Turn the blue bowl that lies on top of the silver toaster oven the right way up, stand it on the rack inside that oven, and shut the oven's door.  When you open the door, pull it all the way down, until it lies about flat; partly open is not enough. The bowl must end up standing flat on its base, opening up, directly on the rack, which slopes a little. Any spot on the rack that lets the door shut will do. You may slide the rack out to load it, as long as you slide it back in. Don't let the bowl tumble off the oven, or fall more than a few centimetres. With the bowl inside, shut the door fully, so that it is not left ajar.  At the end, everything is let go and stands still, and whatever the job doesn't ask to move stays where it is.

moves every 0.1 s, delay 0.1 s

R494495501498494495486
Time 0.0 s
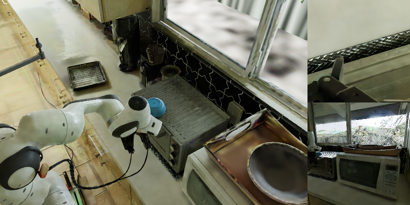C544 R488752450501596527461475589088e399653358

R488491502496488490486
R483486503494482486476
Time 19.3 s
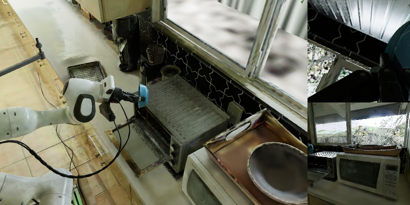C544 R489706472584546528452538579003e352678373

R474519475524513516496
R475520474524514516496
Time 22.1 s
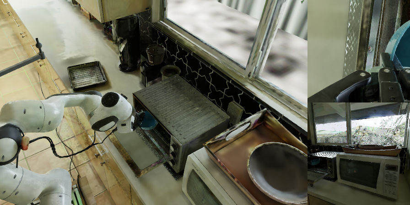C544 R484751471527588539567454557003e380659374

R511500512503507504496
R512499509503506503496
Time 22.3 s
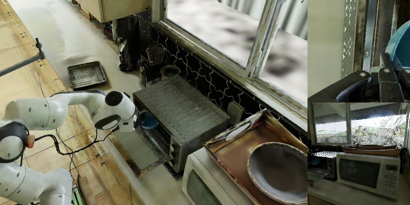C544 R485751473525588540570455556003e383658376

R510499507502506502496
R509501505502506501496
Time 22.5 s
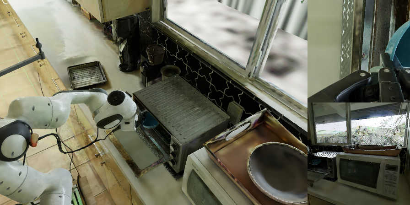C544 R486752474524588540571456555003e385657377

R508503504501505500496
R508504503501505499496
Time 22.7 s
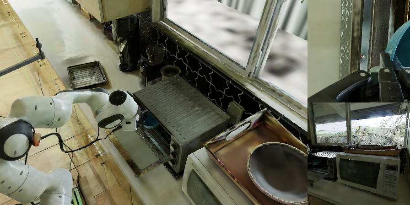C544 R486752475523589540571456555003e387657377

R508502502501505499496
R508500501502505499496
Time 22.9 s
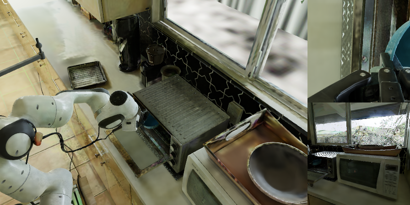C544 R487753475523589540572457555003e388657378

R507499500501505499496
R507499500501505499496
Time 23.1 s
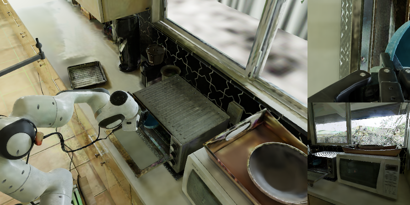C544 R487753475523589540572457555003e388657378

R506499500501505499496
R506499500501505499496
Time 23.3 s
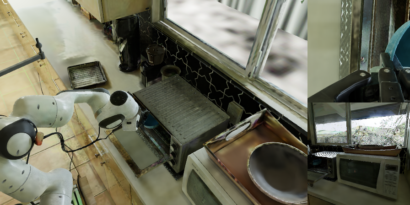C544 R487753475523589540572457554003e388657378

R505499499501504499496
R504499499501503499496
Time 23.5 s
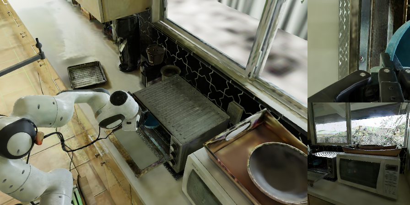C544 R488753475524588540573456553003e388657378

R503499499
hold
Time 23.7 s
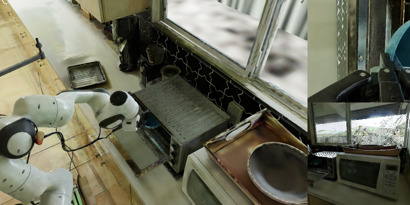C544 R488753475525588540574456551003e388657379

hold
R499499499500500499524
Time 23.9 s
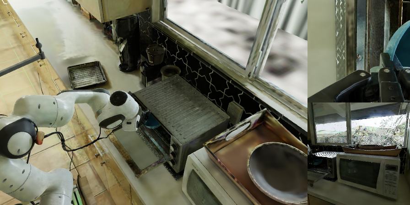C544 R489753475525588540574455551003e388657379

R499498499500500500524
R497488498499500499522
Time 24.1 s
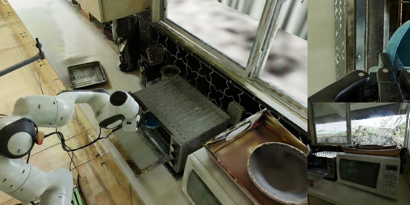C544 R489753475526588540574455551010e388657379

R496478496499500499512
R494471495498502496500
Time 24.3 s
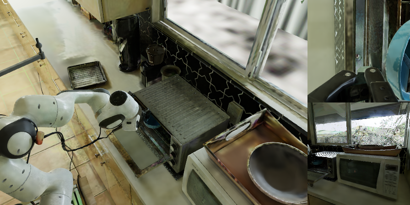C544 R489752476526588540573455551026e388657379

R492466493496504492500
R486474488493507487500
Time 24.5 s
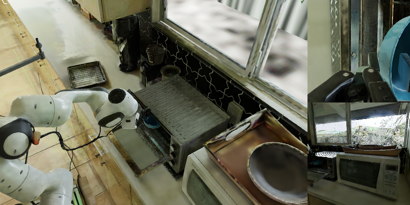C544 R489748476529587540573453550027e385658378

R480484484491510483500
R478496480490512480500
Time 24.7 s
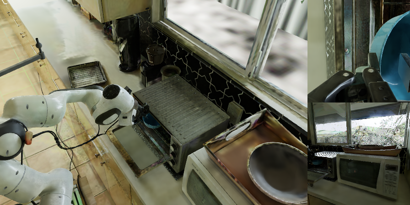C544 R488744476535586538571450549027e379660378

R480503474490513478500
R488511473494512477500
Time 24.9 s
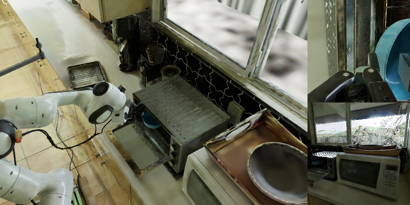C544 R483744476543584532570446548027e370665379

R495516474498511477500
R505519481503508479500
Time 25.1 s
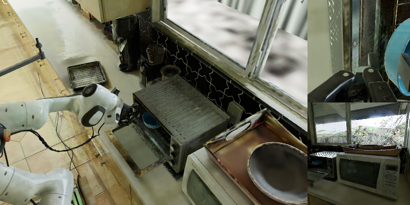C544 R480746474553580528566441546027e361671380

R512519487506506481500
R521514496508504484481
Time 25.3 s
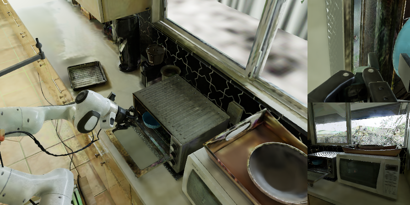C544 R480750473562573527560433543027e356676382

R526509503508503487481
R529503508507502490476
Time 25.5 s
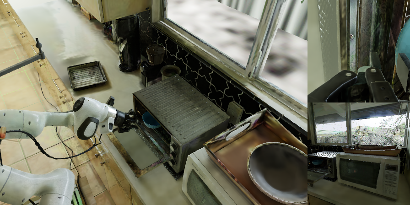C544 R482752472569567528555426540019e355678385

R529501512507501493486
R527501516507501495494
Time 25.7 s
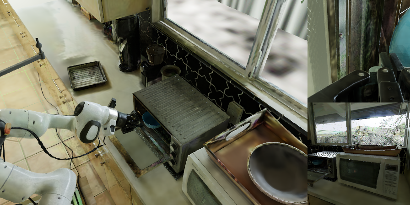C544 R487753473574561529550422538003e356679390

R525500519507500496500
R523500519507500497500
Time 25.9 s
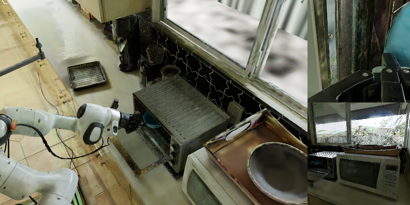C544 R491753475576557530547419536000e359679395

R522500518506500497500
R519500516506500498500
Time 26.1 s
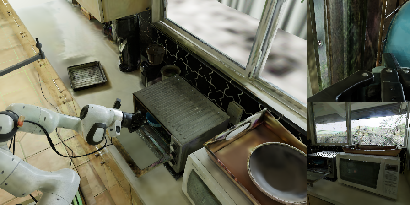C544 R494754477578554532544417534000e362679400

R516500514505500498500
R500497504502500501500
